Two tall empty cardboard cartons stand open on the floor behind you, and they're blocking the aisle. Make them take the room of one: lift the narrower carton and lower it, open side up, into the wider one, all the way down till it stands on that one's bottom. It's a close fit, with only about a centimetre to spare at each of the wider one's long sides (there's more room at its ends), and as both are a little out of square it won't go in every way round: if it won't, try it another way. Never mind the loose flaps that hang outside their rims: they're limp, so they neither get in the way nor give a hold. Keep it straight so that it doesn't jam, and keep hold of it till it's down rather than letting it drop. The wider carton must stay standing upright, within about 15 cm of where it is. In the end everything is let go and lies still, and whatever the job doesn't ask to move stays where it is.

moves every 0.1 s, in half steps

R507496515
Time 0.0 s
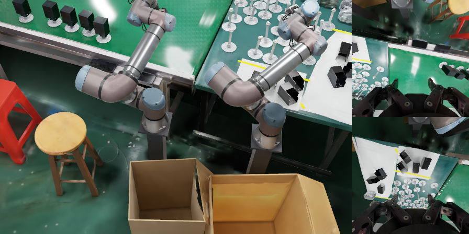C553 R653835633509587548402501518088 L474834666507588547402499518088

R524488552
R542482612
R553482677
R549492731
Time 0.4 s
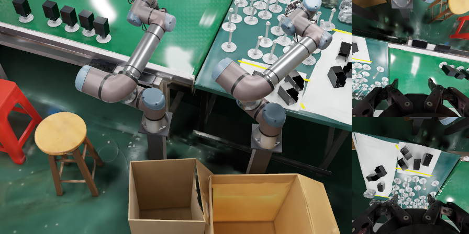C553 R658833644509588547402501518088 L474834666507588547402499518088

R534506750
R516516721
R504516658
R499512598
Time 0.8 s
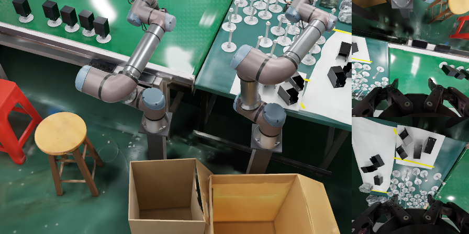C553 R661834670509588547402501518088 L474834666507588547402499518088

R498506553
R499502527
R498500513
R499498506
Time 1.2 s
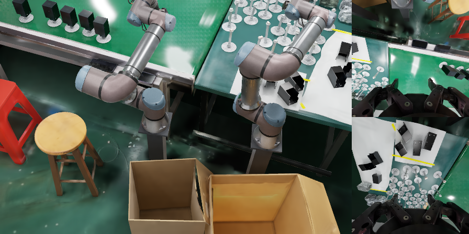C553 R661835675509588547402501518088 L474834666507588547402499518088

hold
hold
R501498496
R501500496
R501500496
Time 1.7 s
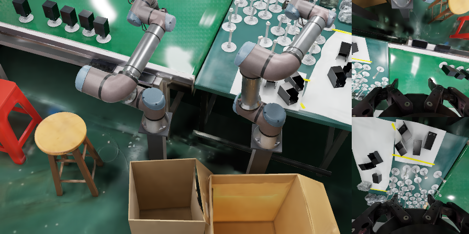C553 R661835675510587548402501518088 L474834666507588547402499518088

R501500496
hold
hold
hold
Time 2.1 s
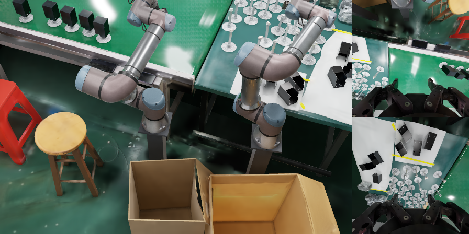C553 R661835675509587548402501518088 L474834666507588547402499518088

L498500500
L494500501500502502500
L488498500
L484498501499504506500
L478498502499506506500
L472496503500506508500
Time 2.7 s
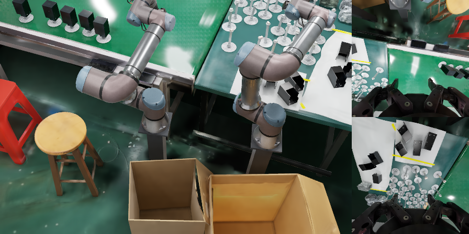C553 R661835675509587548402501518088 L472834666507588547402497519088

L466494503500508510500
L462494503500510512500
L458494502498510513500
L451494501499512515500
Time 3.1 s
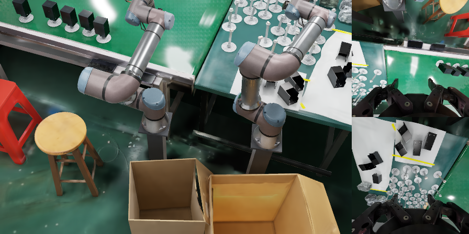C553 R661835675509588547402501518088 L467834666504588546403492523088

L447492500497514515500
L441492501497514517500
L437492500498516519500
L432492497498516519500
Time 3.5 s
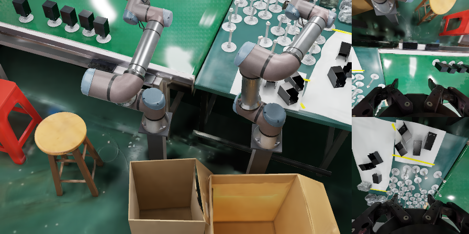C553 R661835675509587548402501518088 L461833666501589545405486529088

L428490496496518521500
L423490492496520521500
L419490491494520522500
L414490488492522522500
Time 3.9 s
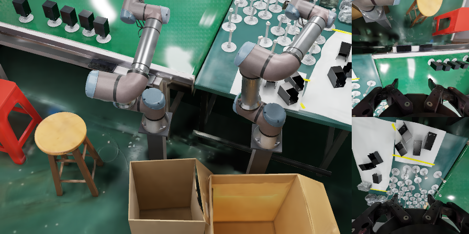C553 R661835675509587548402501518088 L452832665496590544409478536088

L409490485492522524500
L407490481490524524500
L402488478490526524500
L399488475488526525500
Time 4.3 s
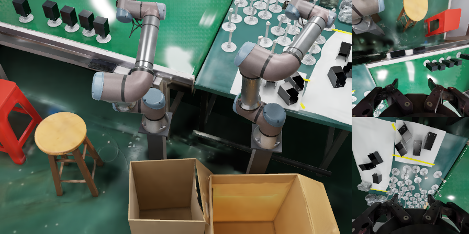C553 R661835675509587548402501518088 L440831663491591541416471546088

L397488471488528525500
L396488465486528525500
L392488460486528523500
L392488456484530523500
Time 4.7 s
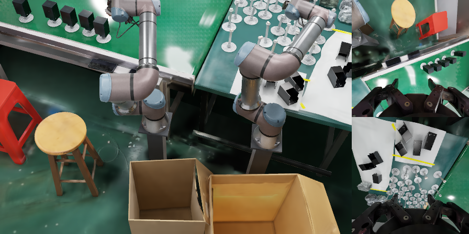C553 R661835675509587548402501518088 L429830660487592538424466556088

L389488450482530524500
L387488444482532522500
L386488438480532522500
L385488433480534522500
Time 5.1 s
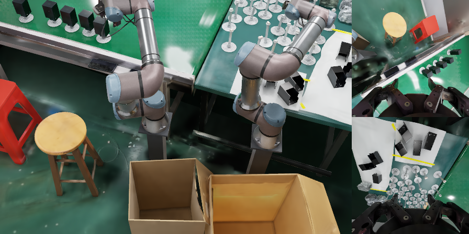C553 R661835675509587548402501518088 L414828653482593533437464569088

L386488426479534520500
L387488420478536521500
L388488414477536519500
L388488407475536517500
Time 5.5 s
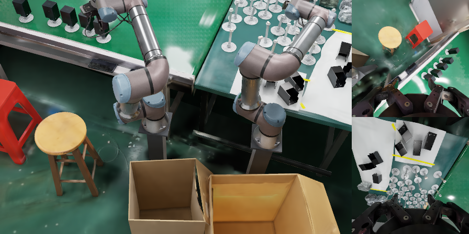C553 R661835675509587548402501518088 L400827643478594527451466580088

L391488401474538515500
L394488394474538515500
L397488388474538513500
L400488381474540511500
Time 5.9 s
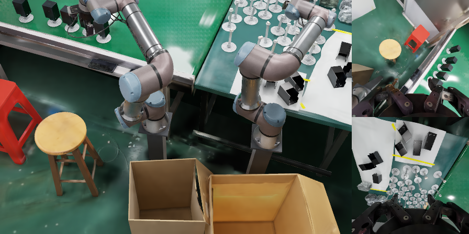C553 R661835675509587548402501518088 L387826631476595520467472590088

L402488374474540511500
L408488369473540509500
L413490364473542507500
L417490357473542505500
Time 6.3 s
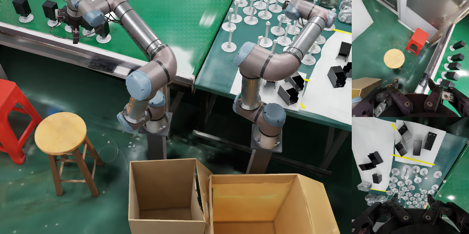C553 R661835675509587548402501518088 L376824616475596514484482597088

L423490352474542503500
L428490347474542503500
L435490343474542501500
L442490338476542501500
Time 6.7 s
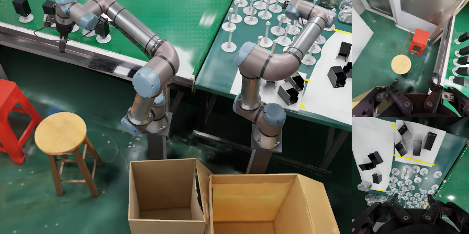C553 R661835675509587548402501518088 L367823597476597507502493600088

L450490335475544499500
L457490331477544496500
L465490330477544494500
L473492326478544494500
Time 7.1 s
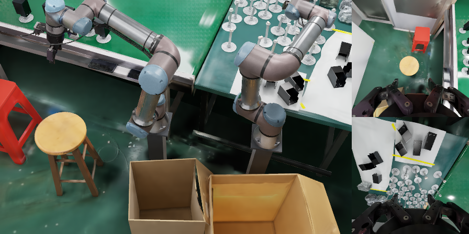C553 R661835675509587548402501518088 L361822577477597502520503598088

L480492325478544494500
L488492323480544492500
L496492323482544491500
L506492322482544491500
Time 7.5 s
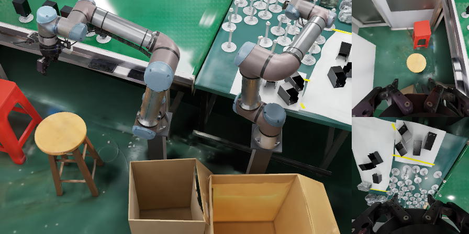C553 R661835675509587548402501518088 L359821559480598498536510593088

L515494322484544489500
L523494322486544489500
L529494325486544489500
L538494328488542488500
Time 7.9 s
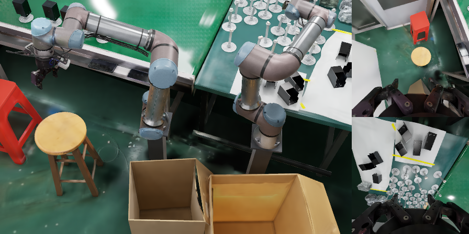C553 R661835675509587548402501518088 L362821535484599494555514583088

L545494330489542488500
L553496333489542488500
L560496336491542487500
L567496338494542489500
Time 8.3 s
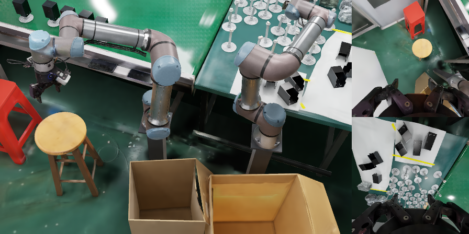C553 R661835675509587548402501518088 L367820514488599492569514571088

L574496343494542489500
L579496348496542489500
L586498353496540489500
L591498358498540488500
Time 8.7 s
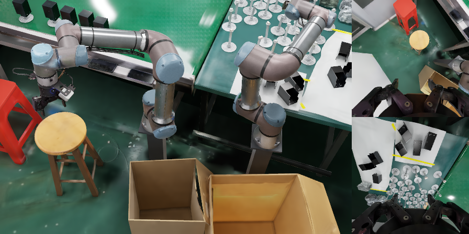C553 R661835675509587548402501518088 L377820496491599492581512557088

L594498364498540488500
L599498371498538490500
L602498376500538490500
L606498382500538492500
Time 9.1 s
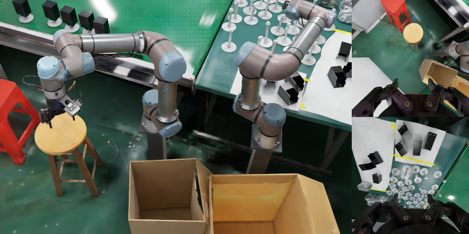C553 R661835675509587548402501518088 L388820480494600492590509543088

L607498390500536492500
L608500396500536492500
L609500401503534493500
L610500407503534493500
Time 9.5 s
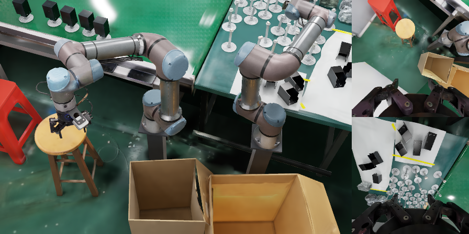C553 R661835675509587548402501518088 L401819467497600493595505529088

L612500413503532493500
L611500420503532495500
L610500426503530495500
L609500432503530495500
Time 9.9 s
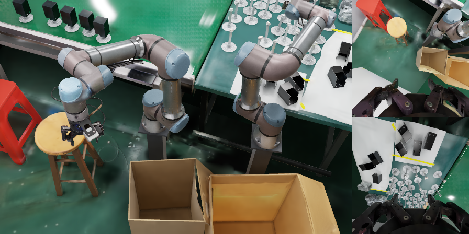C553 R661835675509587548402501518088 L415820457498600495599503516088

L606500439503528495500
L605500443504528497500
L600500448504526497500
L597500453504524497500
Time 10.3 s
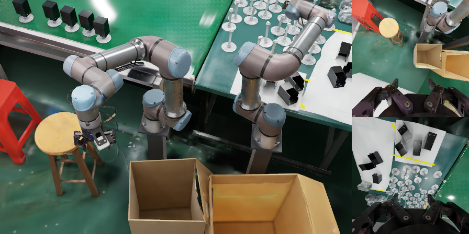C553 R661835675509587548402501518088 L427820450499600496600501505088

L594500457504522497500
L589500463504522497500
L585500465504520499500
L580502470504520499500
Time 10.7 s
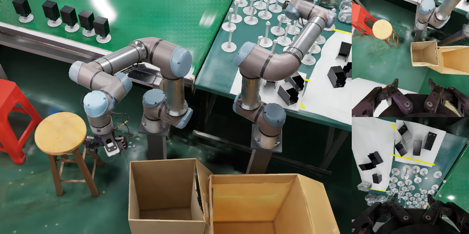C553 R661835675509587548402501518088 L438820445500600498600500495088

L574502473504518499500
L567502477502516500500
L561500480502514500500
L554500483502512500500
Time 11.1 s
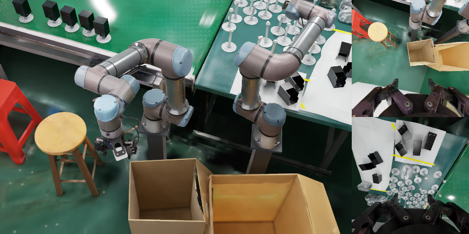C553 R661835675509587548402501518088 L447820442500600499599500488088

L548500487502512500500
L540500488502510500500
L535500491502508500500
L527500493500506500500
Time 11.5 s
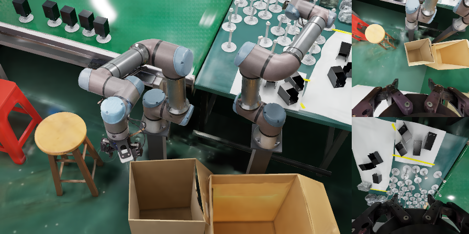C553 R661835675509587548402501518088 L452820441500600500599500484088

L519500494
L511500496
L506500497
hold
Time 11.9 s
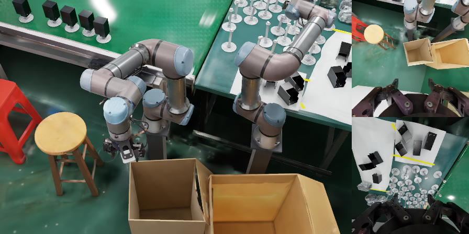C553 R661835675509587548402501518088 L453820440500600500598500483088

hold
hold
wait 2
L500500500502452500500
L500500500502406500500
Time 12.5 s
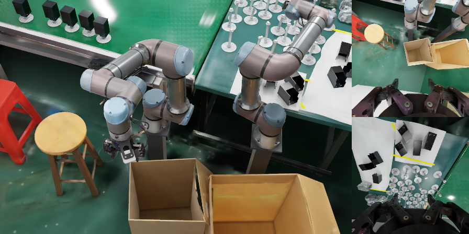C553 R661835675509587548402501518088 L454820440500600500599500488088

L500500500502360500500
L500498500500332500500
L500498500500316500500
L500498500500308500500
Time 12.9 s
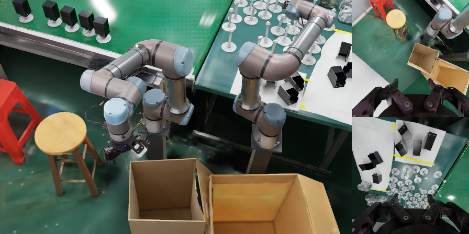C553 R661835675509587548402501518088 L454820440501600500588499548088

L498498500498302500500
L498498500498296500500
L498500500498290500500
L498500502500282500500
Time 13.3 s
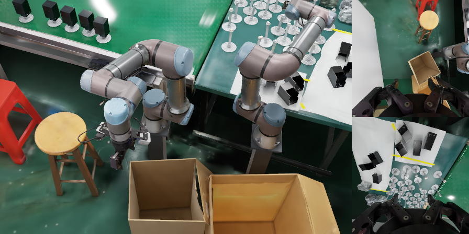C553 R661835675509587548402501518088 L454820440501600500535500594088

L498500502500324500500
L498498502500364502500
L498498500500406502500
L498498500500444500500
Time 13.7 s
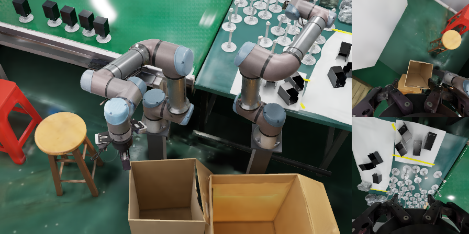C553 R661835675509587548402501518088 L454820440500600500477500597088

L498504498500470500500
L490520492500480500500
L478548480500480500500
L463582468500476500500
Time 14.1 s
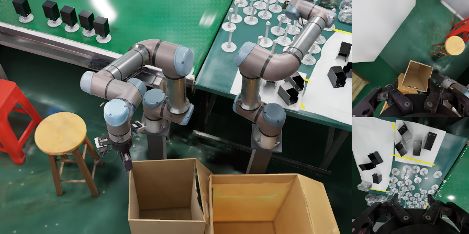C553 R661835675509587548402501518088 L453822439500600500466500594088

L449620459500468500500
L438656453500460500500
L428690455500454500500
L421722462500446500500
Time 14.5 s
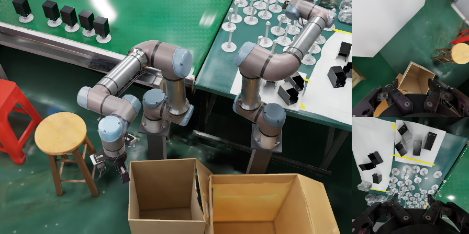C553 R661835675509587548402501518088 L446840433500600500452500588088

L420748475500440500500
L438698485500452500500
L443712501500448500500
L447728518500444500500
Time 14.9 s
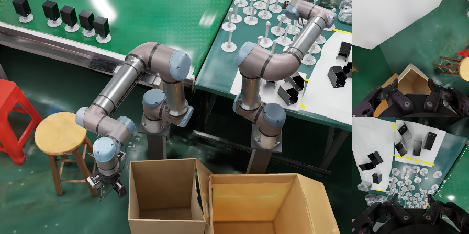C553 R661835675509587548402501518088 L438866431500600500434500575088

L450756538500438500500
L462706538500450500500
L470716557500446500500
L480720575500442500500
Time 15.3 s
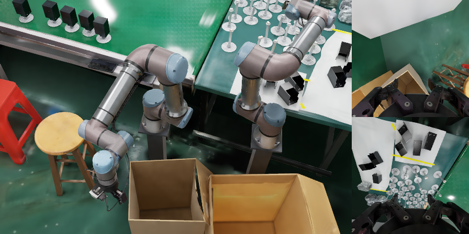C553 R661835675509587548402501518088 L433890434500600500420500559088

L488734598500436500500
L496684584500450500500
L507682598500448500500
L517674611500446500500
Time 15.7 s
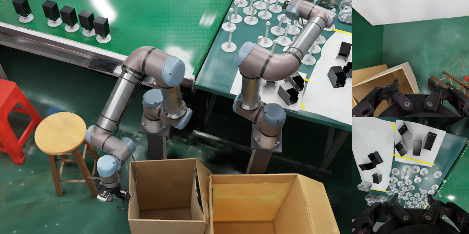C553 R661835675509587548402501518088 L432918446500600500407500536088

L527676627500444500500
L537668638500442500500
L543650638500444500500
L547626629500450500500
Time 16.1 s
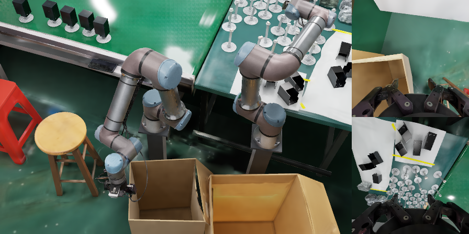C553 R661835675509587548402501518088 L435937460500600500401500516088

L545600616500456500500
L541576596500466500500
L530552570500476500500
L521532545500484500500
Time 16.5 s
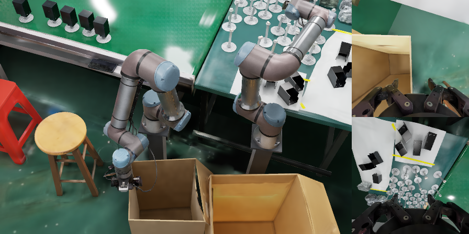C553 R661835675509587548402501518088 L441949474500600500400500498088

L511518526500490500500
L505510513
L501504506
hold
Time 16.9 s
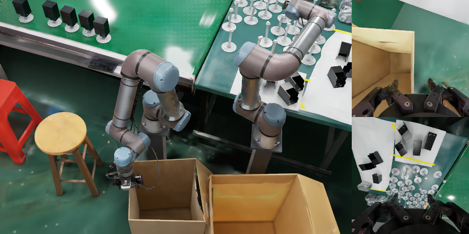C553 R661835675509587548402501518088 L442951476500600500400500495088

hold
hold
hold
L500512500500502500460
